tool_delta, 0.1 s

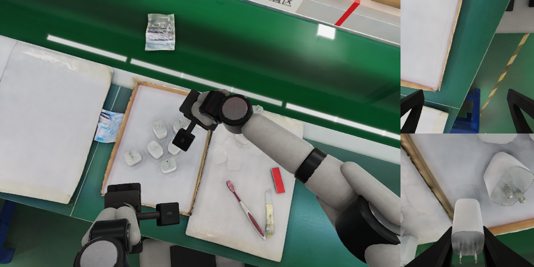R 81 710 254, 9 98 15, -85 0 52, 30. L -90 647 -12, 0 100 0, 9 0 -100, 89. Camera 796, 10 96 28, 99 -11 0

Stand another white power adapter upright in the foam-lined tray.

R503503507501501503470
